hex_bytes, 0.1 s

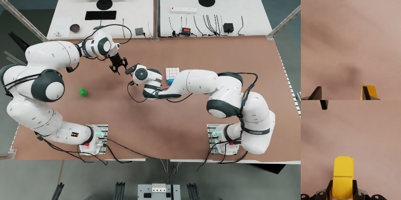R -133 923 468, -21 92 35, 85 -1 53, 31. L -245 879 532, 20 94 -27, 82 -1 58, 65. Camera 1054, -2 95 31, 100 2 0

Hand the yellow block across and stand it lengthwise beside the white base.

7F08857F57E37FC834FFD83F7527EE7F88067E9491
